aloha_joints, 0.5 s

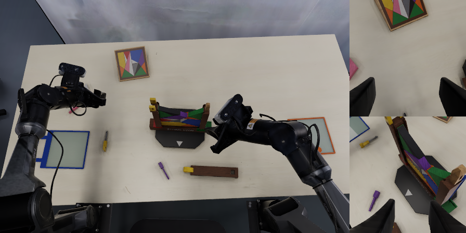R joints 22 66 -53 33 51 -37, 233 -103 262, 36 58 -73, 73 -66 -16, 33. L joints 12 87 -64 -28 47 40, 376 267 208, 51 -26 -82, -34 -94 8, 64. Camera 7 6 907, 37 0 -93, -3 -100 -1
[0.201, 1.524, -1.117, -0.490, 0.826, 0.707, 0.64, 0.379, 1.147, -0.928, 0.579, 0.890, -0.651, 0.33]

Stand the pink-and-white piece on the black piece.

[0.295, 2.001, -1.468, -0.295, 0.902, 0.765, 0.72, 0.286, 0.728, -0.497, 0.614, 0.712, -0.319, 0.35]
